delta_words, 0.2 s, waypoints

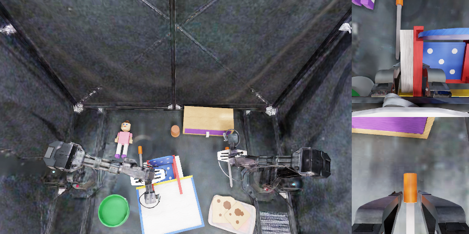R 286 1227 368, 0 89 46, 100 -1 2, 20. L -132 1128 222, -5 99 15, 98 2 21, 28. Camera 1260, 0 90 43, 100 0 0

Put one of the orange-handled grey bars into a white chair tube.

R left 29 up 41 away 13 tipaway 1 tipleft 2 close 20 L left 2 down 8 tipleft 1 close 28
